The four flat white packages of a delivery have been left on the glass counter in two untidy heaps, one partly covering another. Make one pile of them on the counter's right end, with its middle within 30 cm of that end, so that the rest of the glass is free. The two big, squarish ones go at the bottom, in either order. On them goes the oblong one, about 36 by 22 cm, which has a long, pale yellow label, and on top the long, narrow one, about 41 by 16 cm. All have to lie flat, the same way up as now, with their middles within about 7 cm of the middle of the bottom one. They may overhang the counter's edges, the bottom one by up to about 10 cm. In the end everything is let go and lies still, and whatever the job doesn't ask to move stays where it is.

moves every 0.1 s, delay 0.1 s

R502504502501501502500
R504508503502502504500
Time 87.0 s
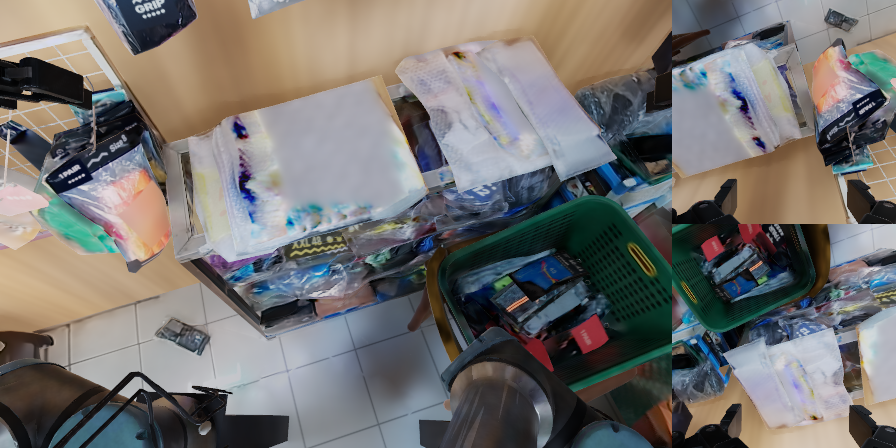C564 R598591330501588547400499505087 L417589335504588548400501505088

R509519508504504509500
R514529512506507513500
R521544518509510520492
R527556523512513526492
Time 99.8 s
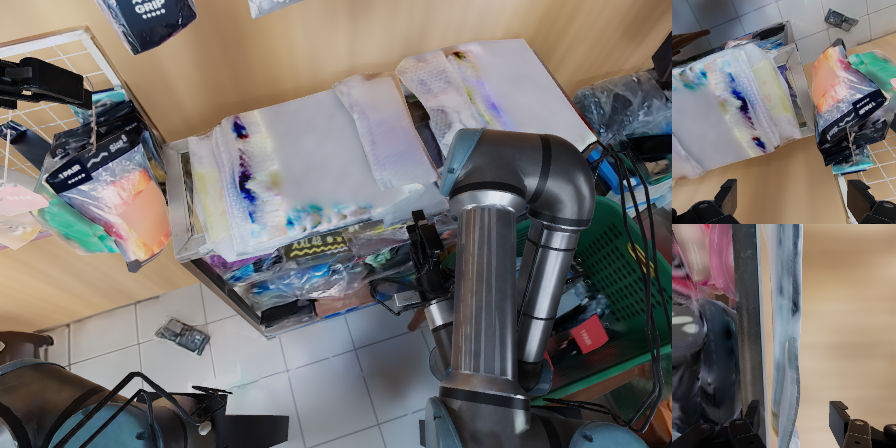C564 R532684342478501598505400502060 L417589335504588548400501505088

R427505480501497498508
R425508481502495496508
R436509484502494496512
R447509487501494496512
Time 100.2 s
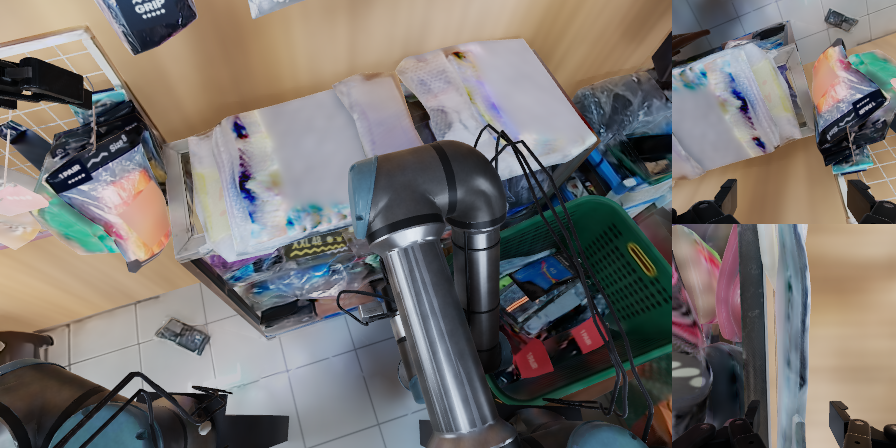C564 R515686337475500597502400501063 L417589335504588548400501505088

R464506492501496497508
R477503495501497498500
R487501498
R493500499
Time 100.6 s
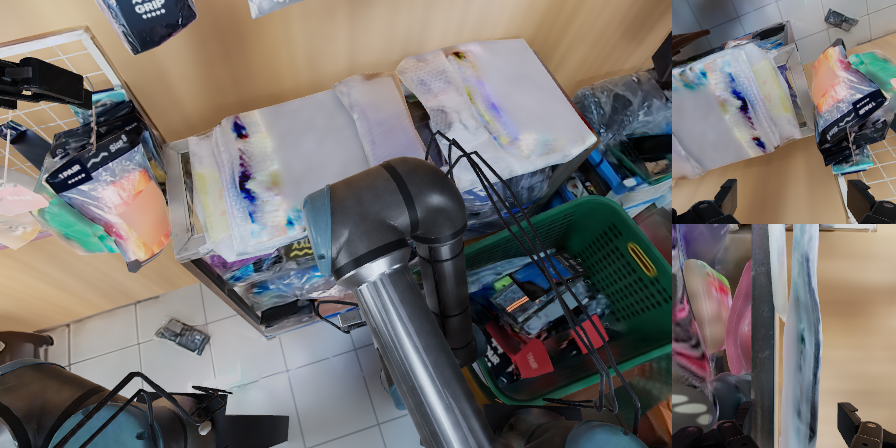C564 R507688335472500596500400500072 L417589335504588548400501505088

R496499500
R498499500
hold
hold
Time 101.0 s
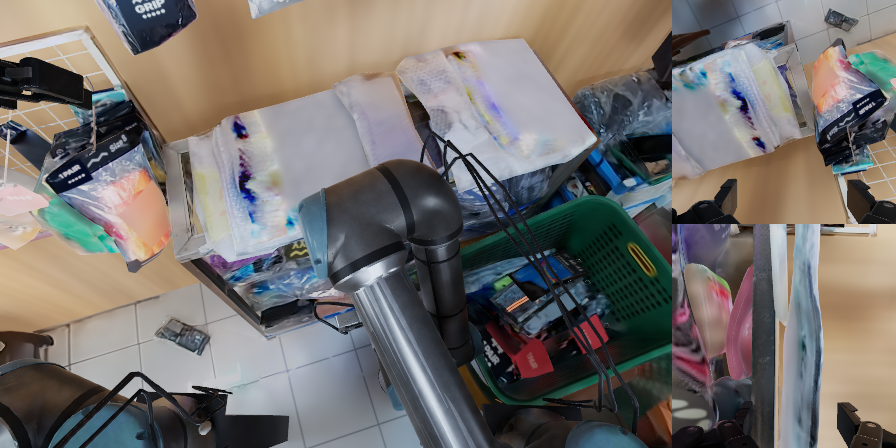C564 R506688335471500596500400500072 L417589335504588548400501505088

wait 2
R500500502
R500500503
R498500508
R497500512
R495500519
R494500524
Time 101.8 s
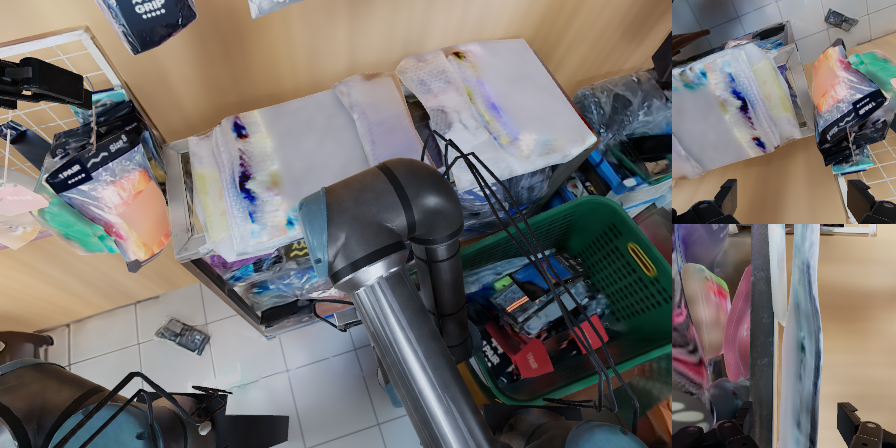C564 R505688337471500596500400500072 L417589335504588548400501505088

R493499528
R492499530
R493499528
R494499526
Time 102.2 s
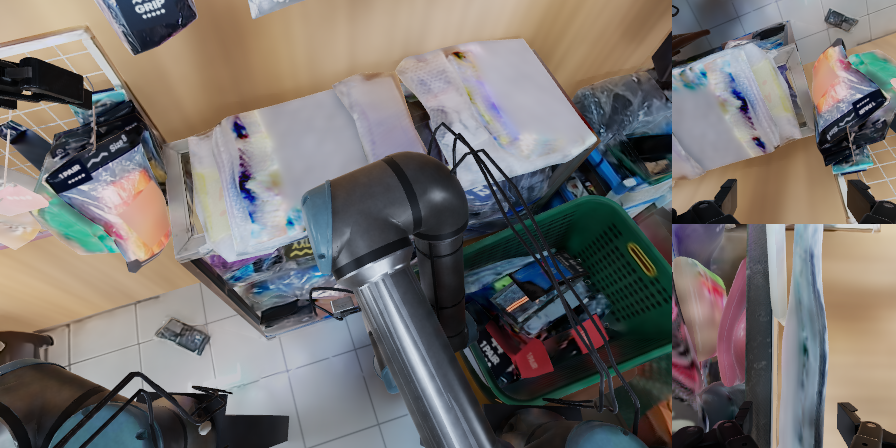C564 R503687343471500596500400500072 L417589335504588548400501505088

R495500520499500501460
R497500515499500501460
R498500510500500501460
R499500506
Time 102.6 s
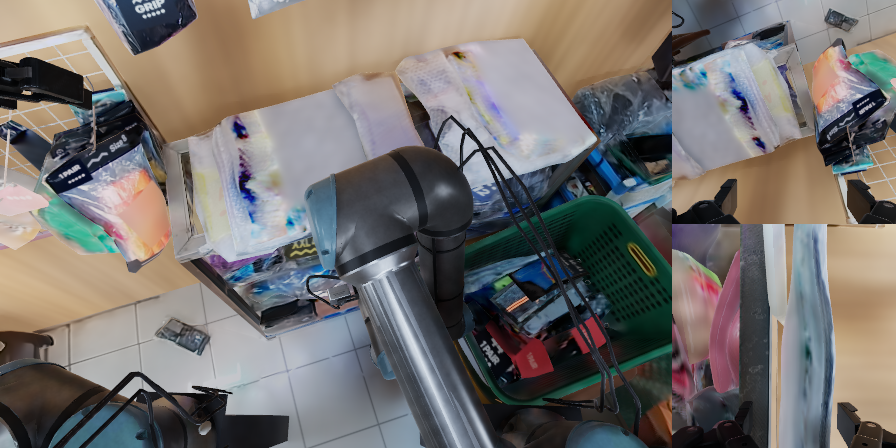C564 R502687348471500596500400500058 L417589335504588548400501505088

R500500503500500500460
R500500502500500500460
R501500501500500500463
R501500501500500500468
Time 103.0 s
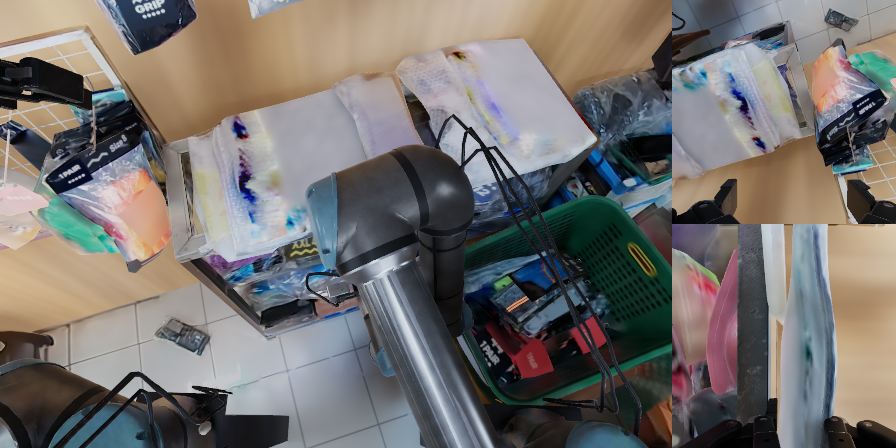C564 R502687349471500596500400500029 L417589335504588548400501505088

R501500500500500500471
R500500500500500500474
R500500500500500500474
R500500500500500500474
R500497500
R501493500
R503483500500500498490
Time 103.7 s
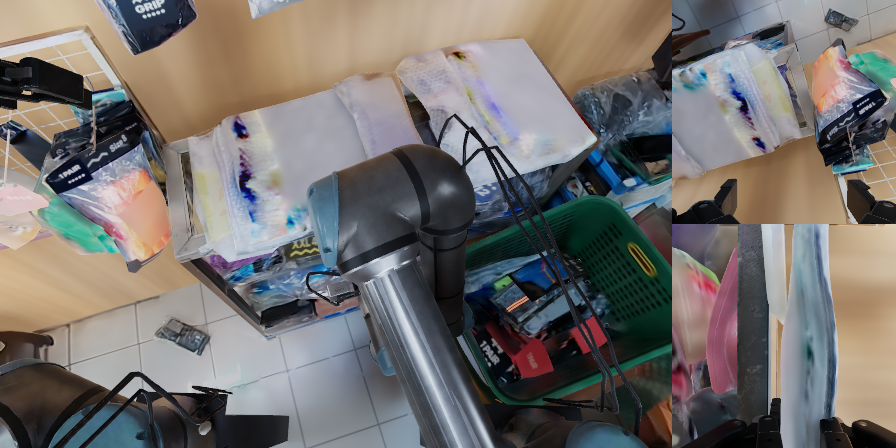C564 R502687349471500596500400500026 L417589335504588548400501505088

R505474500
R506467500501500496490
R507462500501500496490
R506466500501500496490
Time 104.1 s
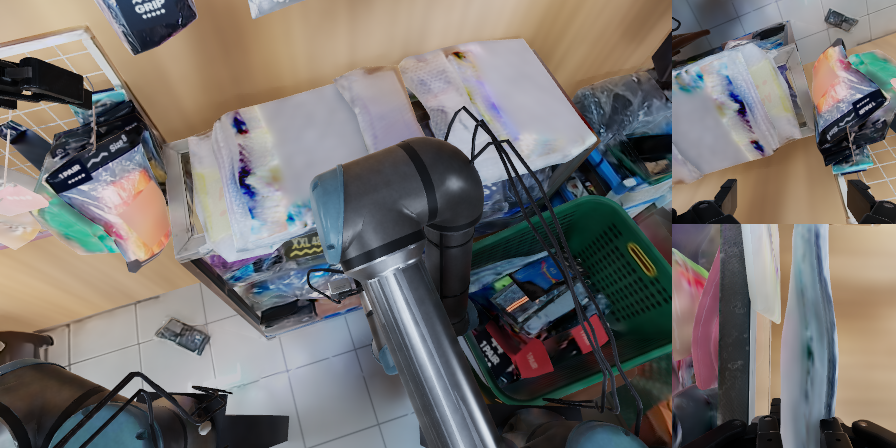C564 R503679349471500596498400499026 L417589335504588548400501505088

R505472500
R504481500
R502489500
R501494500
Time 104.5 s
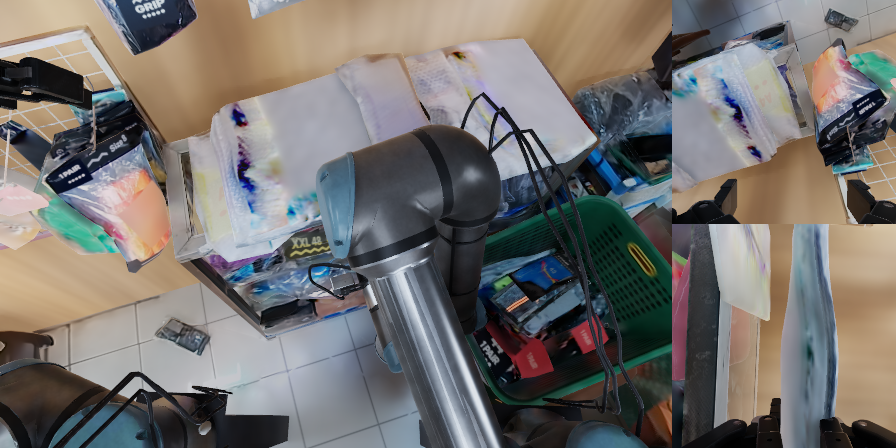C564 R504674349471500596496400499026 L417589335504588548400501505088

R500497500
hold
hold
hold
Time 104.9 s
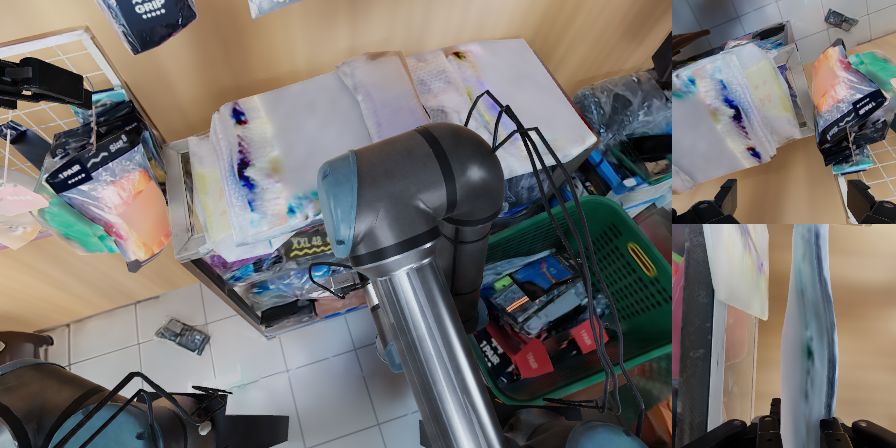C564 R504673349471500596496400499026 L417589335504588548400501505088

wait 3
R507500502
R514499504
R534497511
R551496517
R569496523
R581495527
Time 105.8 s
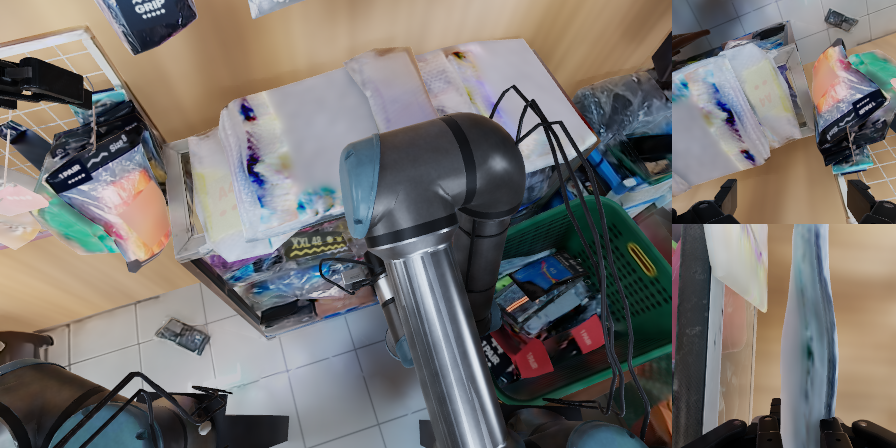C564 R513672352471500596496400499026 L417589335504588548400501505088

R589496529
R594498530
R596499530
R597500530
